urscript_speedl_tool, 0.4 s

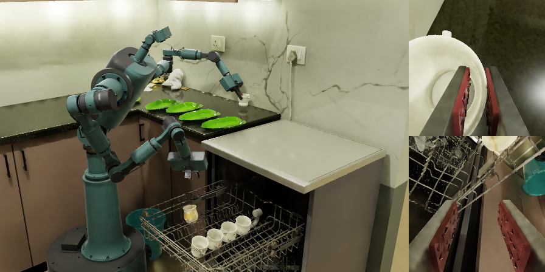R -47 774 1615, 20 86 47, -97 10 22, 29. L 215 600 2299, 53 75 -39, -59 -1 -81, 10. Camera 671, 0 34 94, 100 0 0

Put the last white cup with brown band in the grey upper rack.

speedl(in_tool([-0.178, -0.003, -0.193, 0.00, -0.28, 0.26]), a=5) # right
rq_move(154) # right
speedl(in_tool([0.080, 0.204, -0.049, -0.23, -0.06, 0.31]), a=5) # left
rq_move(255) # left
